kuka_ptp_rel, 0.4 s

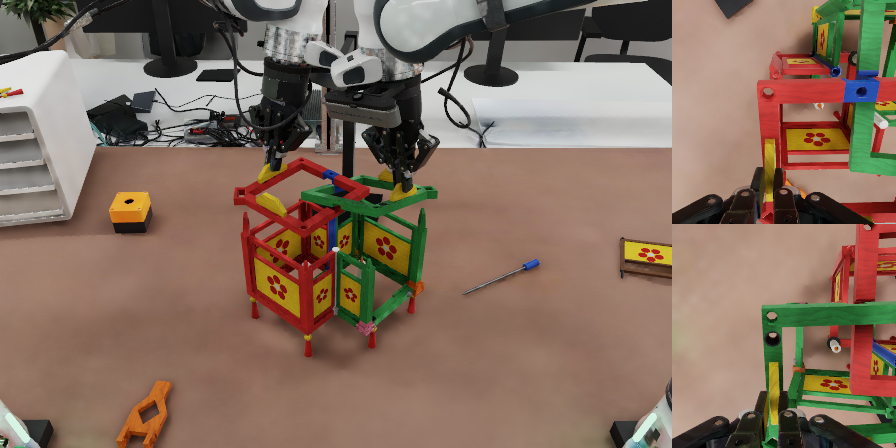R joints 70 -3 -14 -114 -1 102 -83, 283 -114 330, -8 -14 -99, 65 74 -16, 9. L joints -20 19 -35 -92 9 92 -13, 371 100 313, -18 17 -97, -66 -75 -1, 8. Camera -502 0 817, 81 -1 -59, 0 -100 1

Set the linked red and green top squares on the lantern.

R: PTP_REL {A1 0.23, A2 -0.23, A3 -0.20, A4 -0.20, A5 -0.07, A6 0.20, A7 0.01}
R: GRIP(0.1)
L: PTP_REL {A1 -0.27, A2 -0.19, A3 0.31, A4 -0.13, A5 -0.11, A6 0.10, A7 0.17}
L: GRIP(0.4)
